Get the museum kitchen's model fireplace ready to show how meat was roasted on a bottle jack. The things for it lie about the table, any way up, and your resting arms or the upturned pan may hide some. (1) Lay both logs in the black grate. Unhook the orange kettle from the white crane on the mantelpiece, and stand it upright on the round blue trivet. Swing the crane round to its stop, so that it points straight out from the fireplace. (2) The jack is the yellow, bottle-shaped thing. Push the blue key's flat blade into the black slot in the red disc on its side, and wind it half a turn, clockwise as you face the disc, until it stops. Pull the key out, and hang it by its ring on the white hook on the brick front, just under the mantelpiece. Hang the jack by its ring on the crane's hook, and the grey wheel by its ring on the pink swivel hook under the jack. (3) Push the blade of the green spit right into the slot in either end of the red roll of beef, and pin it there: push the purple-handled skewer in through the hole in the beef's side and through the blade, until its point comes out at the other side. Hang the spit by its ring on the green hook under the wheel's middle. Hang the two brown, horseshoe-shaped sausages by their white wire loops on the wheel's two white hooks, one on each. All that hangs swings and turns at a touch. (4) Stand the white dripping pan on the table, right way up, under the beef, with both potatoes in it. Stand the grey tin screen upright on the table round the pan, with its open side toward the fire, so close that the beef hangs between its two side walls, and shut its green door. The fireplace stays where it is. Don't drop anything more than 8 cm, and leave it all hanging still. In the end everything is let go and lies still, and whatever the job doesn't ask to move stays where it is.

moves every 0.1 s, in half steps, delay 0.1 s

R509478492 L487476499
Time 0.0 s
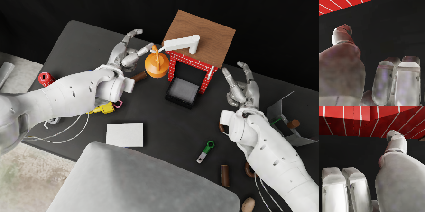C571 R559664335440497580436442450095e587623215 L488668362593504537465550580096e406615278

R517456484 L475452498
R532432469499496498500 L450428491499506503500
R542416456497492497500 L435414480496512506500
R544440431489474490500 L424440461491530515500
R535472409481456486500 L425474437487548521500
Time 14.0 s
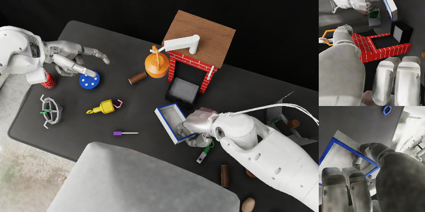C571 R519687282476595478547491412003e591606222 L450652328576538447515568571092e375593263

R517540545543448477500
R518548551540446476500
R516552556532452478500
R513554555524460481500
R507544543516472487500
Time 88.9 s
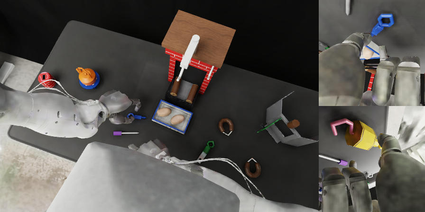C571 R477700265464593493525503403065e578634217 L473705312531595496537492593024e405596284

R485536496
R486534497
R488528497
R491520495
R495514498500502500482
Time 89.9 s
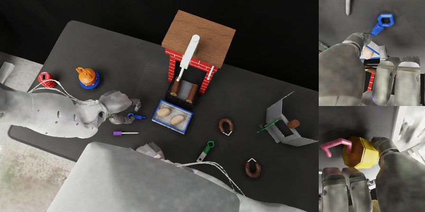C571 R473710264464593494525503403045e572639216 L473705312531595496537492593024e405596284

R500500500500500500460
R502480499
R500460500
R502458504
R501464502
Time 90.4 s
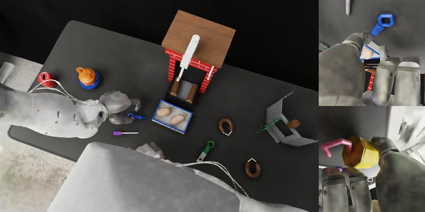C571 R473706263464593493525503403045e574638216 L473705312531595496537492593024e405596284

R501480502
R501494502
hold
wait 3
L496502500496494491500
L492502501493488483500
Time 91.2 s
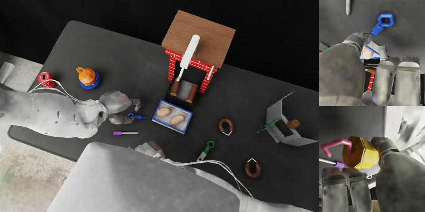C571 R473702264464593494525503403045e575636216 L473705312533594495536492593024e404597283

L487504501489480474500
L486504502486476467500
L482506499487478471500
L484506498490480476500
L489504500492486482500e474530474
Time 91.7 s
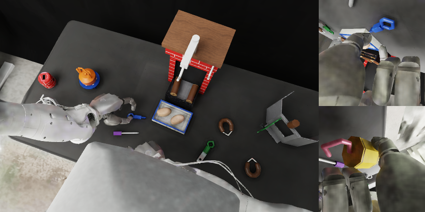C571 R473702264464593494525503403044e575637216 L470706312556583494517495598024e397604278

L491504499494490487500e477526477
L492504497496496495500
hold
hold
hold
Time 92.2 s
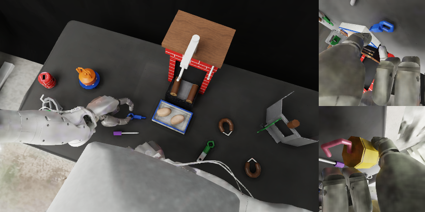C571 R473702264464593494525503403044e575637216 L469707311562578494512498599024e394609275

hold
L515518500
L527536497503498501500
L534538492
L530534494
L522520495500502500489
L515510496500502500489e502520488
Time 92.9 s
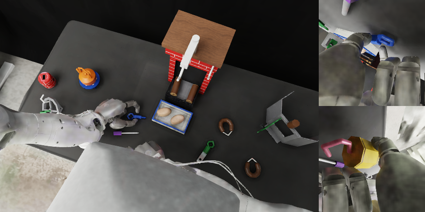C571 R473702264464593494525503403044e575637216 L475714311562578496511497599023e401615275

L508504499500500500480e493514490
L497506497498498501486
L497502499498500501494
L497502499500500500494
L497502499500500500494
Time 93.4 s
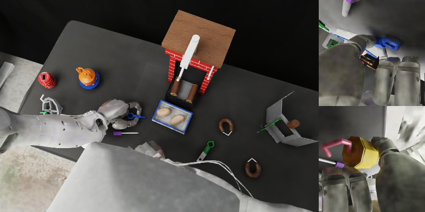C571 R473702264464593494525503403044e575637216 L476715311562578496511497599009e401617274

L499482498
L499462498
L500458504
L497464503
L499480503
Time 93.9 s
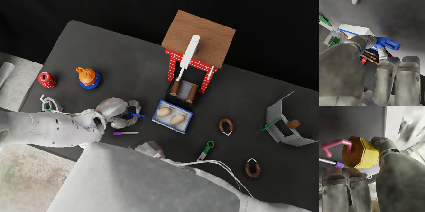C571 R473702264464593494525503403044e575637216 L476708311562578495511497599009e397613275

L499494503
Le493504494
hold
hold
hold
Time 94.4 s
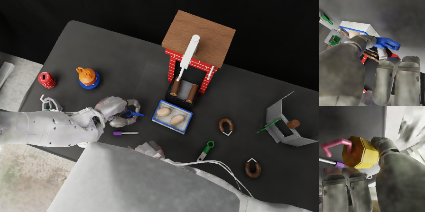C571 R473702264464593494525503403044e575637216 L476707311562578495511497599009e396611274

hold
hold
hold
hold
hold
